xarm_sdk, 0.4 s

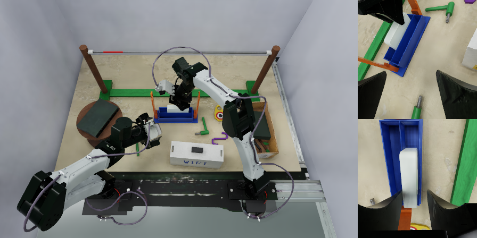R 382 -4 78, -3 41 -91, 100 0 -3, 40. L 243 107 111, 55 -75 -36, -82 -40 -42, 86. Camera -171 11 957, 48 -1 -88, 0 -100 1
right.set_servo_cartesian([382.2, -3.7, 78.2, -178.2, -24.0, 89.3])
right.set_gripper_position(390)
left.set_servo_cartesian([243.3, 106.8, 111.3, -130.6, -56.4, -108.2])
left.set_gripper_position(830)

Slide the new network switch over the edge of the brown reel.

right.set_servo_cartesian([358.8, -1.5, 139.1, -176.0, -25.3, 86.6])
right.set_gripper_position(455)
left.set_servo_cartesian([251.5, 153.8, 137.0, -150.5, -59.8, -71.6])
left.set_gripper_position(715)
